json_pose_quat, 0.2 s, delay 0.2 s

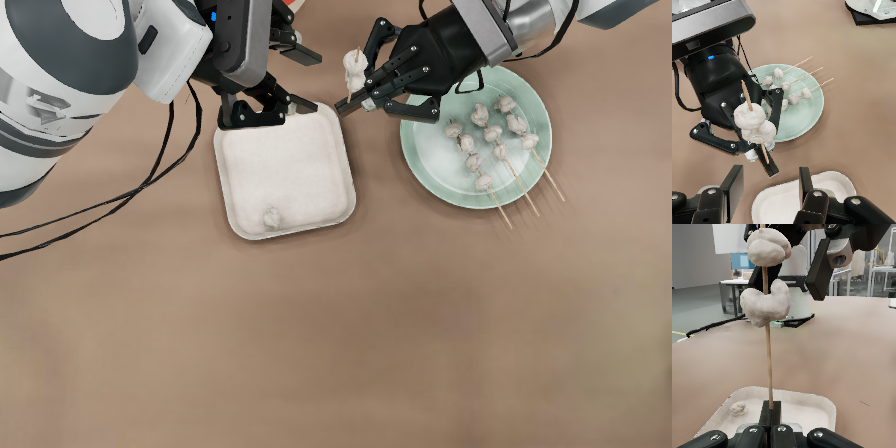R 276 -52 97, -47 86 -21, 88 48 0, 2. L 266 -5 187, -2 -68 -73, -100 6 -3, 45. Camera 1 -1 858, 19 -5 -98, 0 -100 5
{"right": {"position": [0.276, -0.052, 0.097], "rotation": [0.541, -0.397, -0.668, -0.322], "gripper": 0.002}, "left": {"position": [0.266, -0.005, 0.187], "rotation": [0.259, 0.633, -0.682, 0.260], "gripper": 0.045}}

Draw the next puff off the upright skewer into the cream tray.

{"right": {"position": [0.275, -0.053, 0.097], "rotation": [0.541, -0.398, -0.668, -0.322], "gripper": 0.000}, "left": {"position": [0.277, -0.050, 0.217], "rotation": [0.275, 0.638, -0.669, 0.265], "gripper": 0.044}}
